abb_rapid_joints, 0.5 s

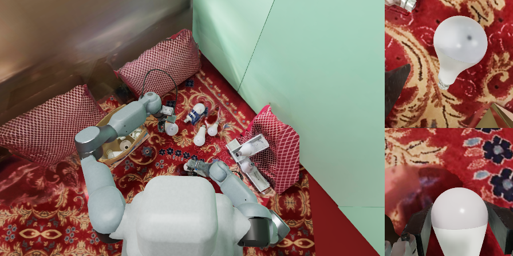R joints -69 64 -10 89 -12 -23 -33, 269 -1 29, 18 55 -82, 95 -32 0, 54. L joints 5 -61 57 -63 0 16 60, 501 120 116, -4 -20 -98, -97 23 0, 101. Camera 53 -20 1524, 29 0 -96, 4 -100 1
T_ROB_R: MoveAbsJ [-69.3,63.9,-9.9,88.9,-12.3,-22.9,-33.5], vmax, fine, tool0;
T_ROB_R: g_MoveTo 53.9;
T_ROB_L: MoveAbsJ [5.3,-60.7,56.6,-62.7,0.3,16.4,60.1], vmax, fine, tool0;
T_ROB_L: g_MoveTo 101.4;

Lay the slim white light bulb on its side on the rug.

T_ROB_R: MoveAbsJ [-71.2,61.1,-7.5,99.9,-12.5,-29.9,-36.9], vmax, fine, tool0;
T_ROB_R: g_MoveTo 42.0;
